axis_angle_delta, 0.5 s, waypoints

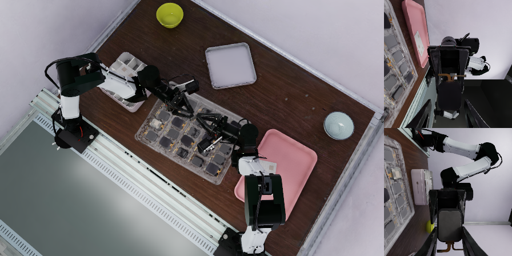R 268 -9 171, -14 99 0, -1 0 100, 33. L 262 27 168, -7 -100 0, 0 0 100, 45. Camera -17 -179 1175, 23 16 -96, 58 -81 0

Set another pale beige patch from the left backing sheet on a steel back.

right position: 0.4 2.5 -1.6; rotation: -0.48 0.76 -0.43 16.0; gripper: 2.3
left position: 0.3 8.0 -0.5; rotation: 0.97 -0.25 0.01 14.6; gripper: 4.6
